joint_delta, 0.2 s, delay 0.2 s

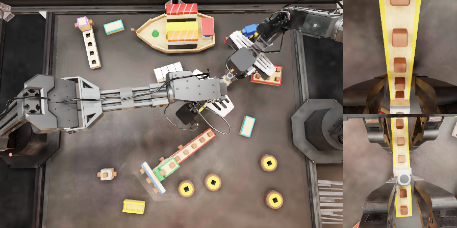R joints -46 4 32 34 57 -108, 167 -168 75, -33 37 -87, 74 67 0, 16. L joints 8 48 -34 11 65 143, 126 -123 26, 17 -21 -96, 74 67 -2, 31. Camera -29 15 697, 13 0 -99, -1 -100 0

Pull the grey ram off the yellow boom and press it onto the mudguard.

R500494494494511512484 L500510506500493500469
